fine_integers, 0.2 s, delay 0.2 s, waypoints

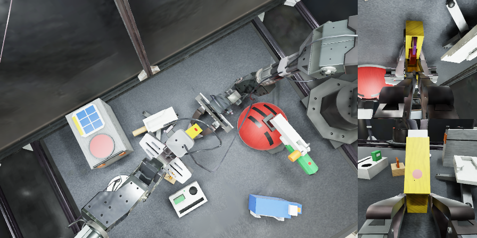R 178 -23 21, -18 97 -15, 98 19 1, 29. L 173 24 104, 21 -61 -76, 96 28 5, 0. Camera 131 52 753, 15 -8 -99, -51 -86 0
17833,-2304,2093,-11673,-14157,-10089,2947,17253,2359,10438,15268,19917,-5038,0

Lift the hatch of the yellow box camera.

17831,-2302,2095,-11686,-14149,-10088,0,18203,-1580,12345,16908,21319,-3940,0
